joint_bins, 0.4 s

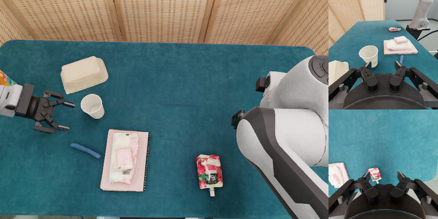R joints 9 -27 -15 -156 -8 129 -35, 369 -285 225, 0 0 -100, -15 -99 0, 85. L joints 37 23 -10 -129 -45 110 108, 436 298 96, -4 -82 -58, -100 6 -1, 73. Camera 172 -29 865, 37 0 -93, 3 -100 1

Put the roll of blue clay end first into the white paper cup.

128 128 128 128 128 128 128 254 125 121 129 112 149 141 140 133
